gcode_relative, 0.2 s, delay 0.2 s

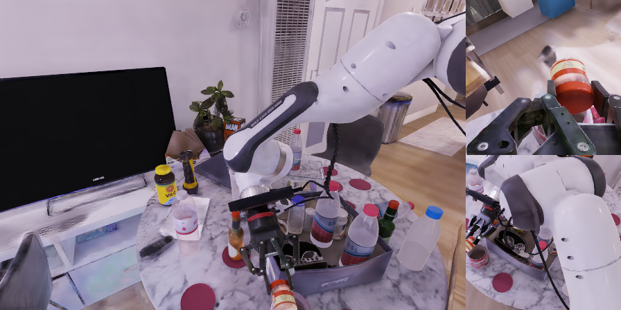R 419 353 148, -74 53 -41, 65 70 -29, 42. Camera 280 617 600, 63 -63 -46, -71 -70 -2

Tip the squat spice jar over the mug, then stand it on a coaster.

G91 G1 X28.9 Y16.6 Z-4.5 A-9.1 B-12.5 C2.8 S1.9
